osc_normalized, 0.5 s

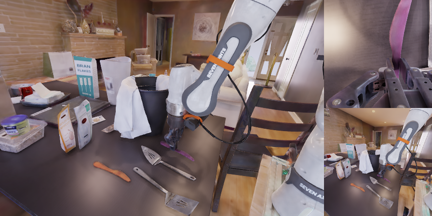R 434 24 54, 0 -1 -100, -5 100 -1, 17. Camera 159 507 480, 54 -74 -41, -79 -60 5

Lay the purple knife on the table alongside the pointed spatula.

[0.053, -0.049, -0.173, 0.003, 0.001, -0.016, 1.00]
